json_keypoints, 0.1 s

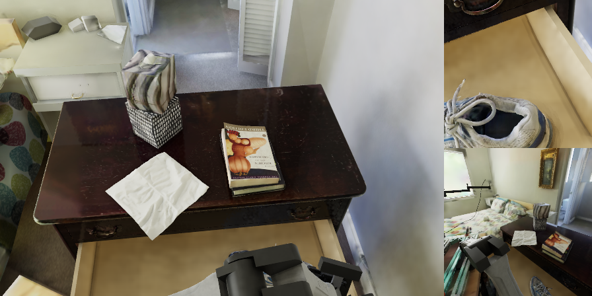R 348 -342 -120, 76 26 -59, 19 -97 -17, 60. Camera -102 -276 860, 62 26 -74, 39 -92 0
{"arm": {"points": [256.6, -373.1, -48.4, 340.2, -303.6, -112.8, 355.7, -380.4, -126.6]}}

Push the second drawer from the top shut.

{"arm": {"points": [219.6, -372.7, -21.2, 311.8, -308.2, -78.7, 316.3, -384.1, -101.8]}}
